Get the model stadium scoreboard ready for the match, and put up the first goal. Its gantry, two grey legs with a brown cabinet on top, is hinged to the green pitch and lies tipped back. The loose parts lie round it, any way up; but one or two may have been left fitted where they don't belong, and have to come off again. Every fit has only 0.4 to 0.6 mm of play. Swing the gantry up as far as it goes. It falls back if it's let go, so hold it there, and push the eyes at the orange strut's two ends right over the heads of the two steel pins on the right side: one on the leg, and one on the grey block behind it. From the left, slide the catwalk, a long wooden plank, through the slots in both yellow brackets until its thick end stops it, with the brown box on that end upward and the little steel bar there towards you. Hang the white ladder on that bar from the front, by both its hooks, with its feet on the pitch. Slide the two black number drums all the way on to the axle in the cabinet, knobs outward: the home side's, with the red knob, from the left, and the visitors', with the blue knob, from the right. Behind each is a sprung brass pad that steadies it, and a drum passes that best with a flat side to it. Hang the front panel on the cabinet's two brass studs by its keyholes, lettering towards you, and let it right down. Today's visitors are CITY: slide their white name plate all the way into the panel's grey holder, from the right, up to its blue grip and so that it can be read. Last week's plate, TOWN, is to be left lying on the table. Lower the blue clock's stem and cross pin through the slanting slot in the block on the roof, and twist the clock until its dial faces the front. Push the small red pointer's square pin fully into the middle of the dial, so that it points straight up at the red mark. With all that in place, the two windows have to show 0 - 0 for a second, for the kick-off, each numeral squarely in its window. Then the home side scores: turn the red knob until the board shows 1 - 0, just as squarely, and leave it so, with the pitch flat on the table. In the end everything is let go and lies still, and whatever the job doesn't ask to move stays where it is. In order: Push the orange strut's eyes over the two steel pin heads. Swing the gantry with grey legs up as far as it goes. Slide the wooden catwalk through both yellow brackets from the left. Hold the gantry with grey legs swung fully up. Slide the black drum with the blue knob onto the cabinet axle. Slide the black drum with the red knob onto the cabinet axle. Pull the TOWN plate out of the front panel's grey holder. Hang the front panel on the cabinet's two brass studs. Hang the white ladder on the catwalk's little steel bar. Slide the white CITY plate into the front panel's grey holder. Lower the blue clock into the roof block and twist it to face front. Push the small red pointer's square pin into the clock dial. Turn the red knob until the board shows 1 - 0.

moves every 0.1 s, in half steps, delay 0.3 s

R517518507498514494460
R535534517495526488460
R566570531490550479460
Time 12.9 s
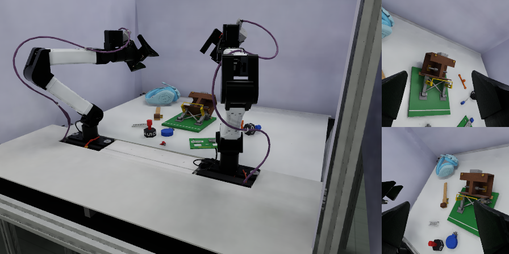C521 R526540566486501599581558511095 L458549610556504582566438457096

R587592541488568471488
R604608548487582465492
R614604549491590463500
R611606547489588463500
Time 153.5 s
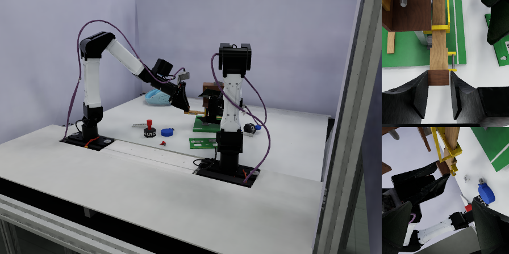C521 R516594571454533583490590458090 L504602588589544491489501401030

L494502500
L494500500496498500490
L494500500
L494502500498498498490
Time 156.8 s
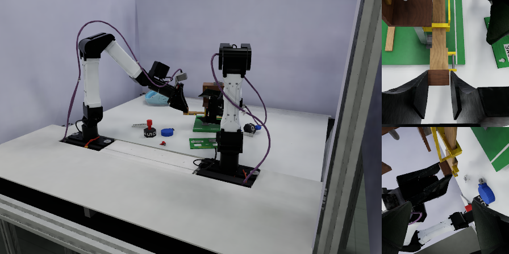C521 R516594571454533583490590458090 L502602587592539493493498400030

L510500499
L506500500
hold
hold
hold
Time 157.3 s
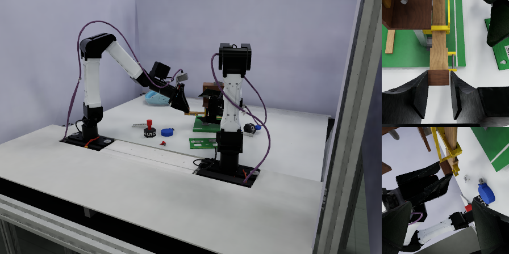C521 R516594571454533583490590458090 L504603587592539493492499400030

hold
hold
hold
hold
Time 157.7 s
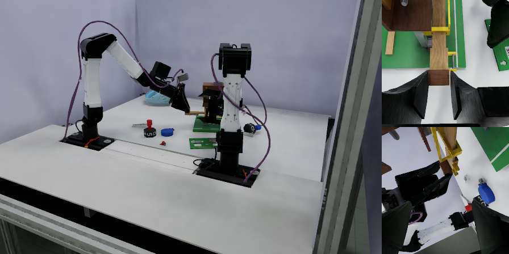C521 R516594571454533583490590458090 L504603587592539493492499400030

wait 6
L500500498
L504500498
L506500498
L508500499
L508500499
L510500497
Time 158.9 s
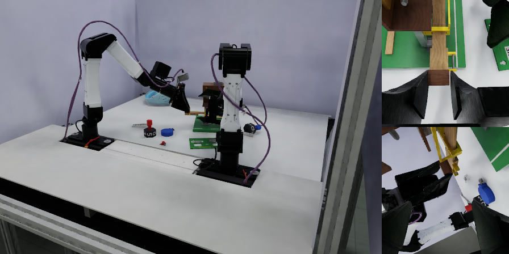C521 R516594571454533583490590458090 L504603587592539492492499400030

L510500497
L512500497
L512500499
L512500499
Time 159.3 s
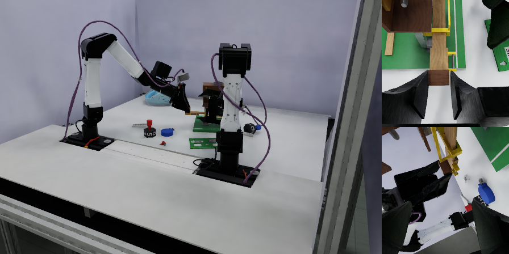C521 R516594571454533583490590458090 L505602587592539492492499400030

L510500499
L508500499
L506500498
L506500498
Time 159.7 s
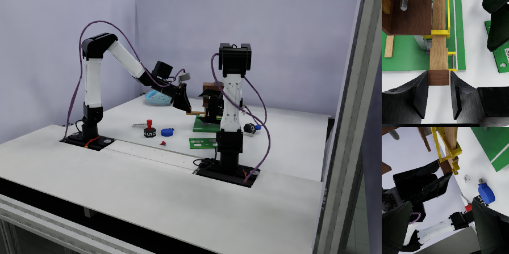C521 R516594571454533583490590458090 L506602587592539492492499400030

L506500498
L504500498
hold
hold
hold
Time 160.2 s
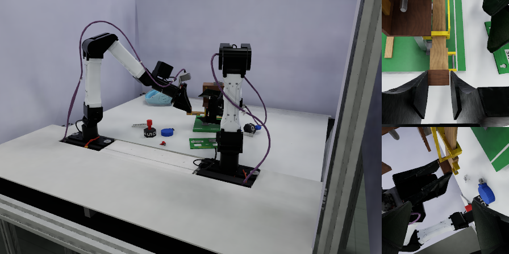C521 R516594571454533583490590458090 L506602587592540492492499400030

hold
hold
hold
hold
